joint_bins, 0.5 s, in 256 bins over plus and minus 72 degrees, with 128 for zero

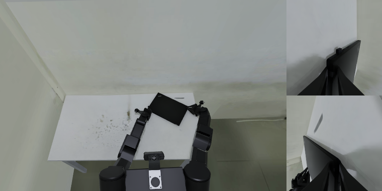R joints -49 22 -16 -16 -55 15 64, 624 -360 17, 58 59 -56, -30 -49 -82, 17. L joints 34 7 -22 57 92 35 -6, 616 -17 16, 75 -35 -56, 49 -28 83, 17. Camera -99 44 1322, 56 -1 -83, -3 -100 -1

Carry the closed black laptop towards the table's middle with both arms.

141 122 125 86 126 104 143 0 127 125 125 148 133 144 129 0
